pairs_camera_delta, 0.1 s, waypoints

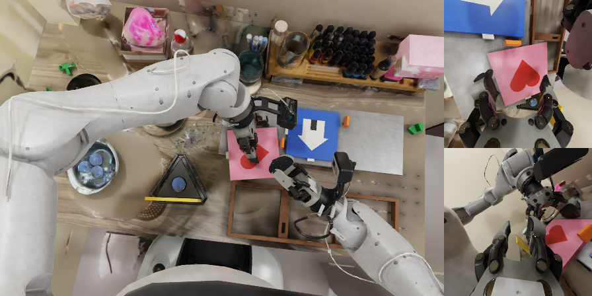R 121 43 695, -78 -56 -26, 13 -56 82, 34. L 87 -11 790, 38 48 79, -12 88 -47, 89. Camera 913, 0 -17 -99

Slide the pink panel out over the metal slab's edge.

R: position x=+0 y=+0 z=-1 rotation rx=-0.1 ry=+0.0 rz=+0.0 grip=+1 | L: position x=-1 y=+0 z=+0 rotation rx=+0.1 ry=+0.0 rz=-0.1 grip=+1
